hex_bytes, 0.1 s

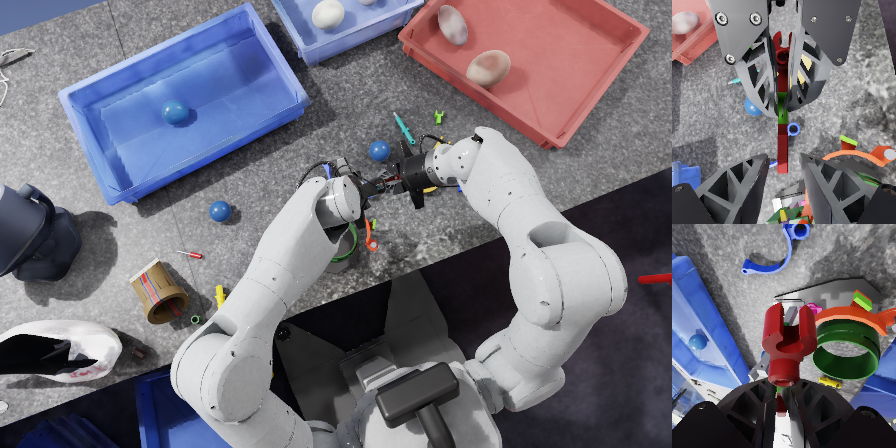R 101 941 333, -63 77 6, 29 31 -90, 8. L 61 935 317, 30 86 40, 29 32 -90, 22. Camera 1257, 0 97 24, 100 0 0

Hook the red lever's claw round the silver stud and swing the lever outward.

800800800800800800FFF8017F9814800800800B91
